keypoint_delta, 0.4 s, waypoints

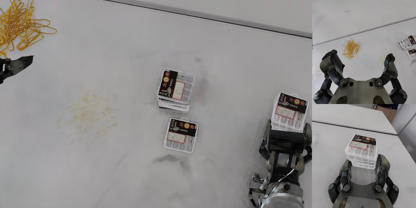R 291 998 213, 18 24 95, 98 -15 -15, 74. L -289 807 331, 37 56 74, 89 1 -46, 120. Camera 1031, 0 97 25, 100 0 0

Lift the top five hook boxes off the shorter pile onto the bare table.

R504507502464512506540495493
